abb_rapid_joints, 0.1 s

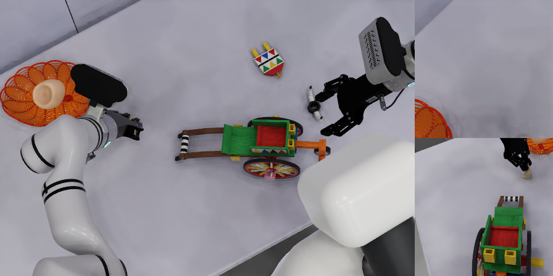R joints 43 45 -177 -109 6 -13 65, 257 -170 145, 19 59 -79, 87 -47 -13, 62. L joints -47 -105 98 42 116 60 -123, 466 114 42, 26 -43 -86, -86 -51 0, 14. Camera 14 224 1205, 28 -17 -94, -53 -85 0
T_ROB_R: MoveAbsJ [43.5,44.6,-177.2,-109.4,6.4,-13.2,65.3], vmax, fine, tool0;
T_ROB_R: g_MoveTo 61.7;
T_ROB_L: MoveAbsJ [-47.0,-104.6,97.6,41.9,115.8,60.0,-123.3], vmax, fine, tool0;
T_ROB_L: g_MoveTo 14.3;

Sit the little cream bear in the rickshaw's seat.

T_ROB_R: g_MoveTo 62.3;
T_ROB_L: MoveAbsJ [-46.7,-104.2,97.8,43.3,116.0,60.8,-124.1], vmax, fine, tool0;
T_ROB_L: g_MoveTo 0.0;
